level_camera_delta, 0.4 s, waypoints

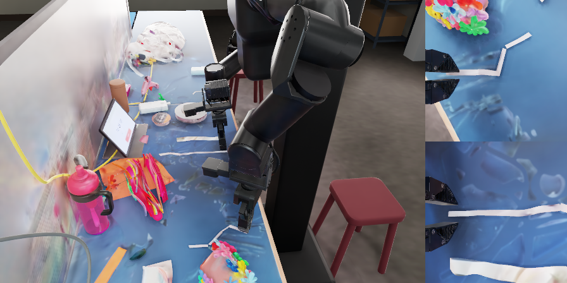R 43 782 1063, 13 99 1, -6 0 100, 27. L 96 747 622, 0 100 -1, 42 1 91, 10. Camera 815, 0 58 81, 100 0 0

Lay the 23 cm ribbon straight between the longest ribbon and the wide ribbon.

R492456551493509506501 L482414515487447519495
